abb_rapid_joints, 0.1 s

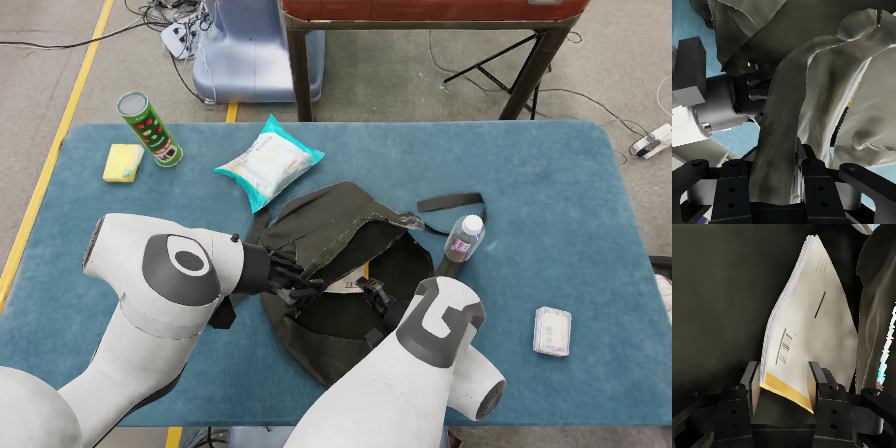R joints 91 33 -59 -159 161 125 80, 412 -73 44, 65 47 -60, 49 35 80, 33. L joints -12 -10 -2 -153 -70 131 -132, 391 31 208, 3 -73 -69, 80 43 -42, 12. Camera 207 -12 867, 40 0 -92, -3 -100 -1
T_ROB_R: MoveAbsJ [91.1,33.0,-59.4,-159.0,160.5,125.0,79.9], vmax, fine, tool0;
T_ROB_R: g_MoveTo 32.8;
T_ROB_L: MoveAbsJ [-11.7,-10.5,-1.5,-152.7,-69.5,131.3,-132.5], vmax, fine, tool0;
T_ROB_L: g_MoveTo 11.8;

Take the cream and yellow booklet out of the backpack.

T_ROB_R: MoveAbsJ [87.4,34.9,-57.6,-158.9,158.4,119.6,78.5], vmax, fine, tool0;
T_ROB_R: g_MoveTo 33.1;
T_ROB_L: g_MoveTo 0.3;
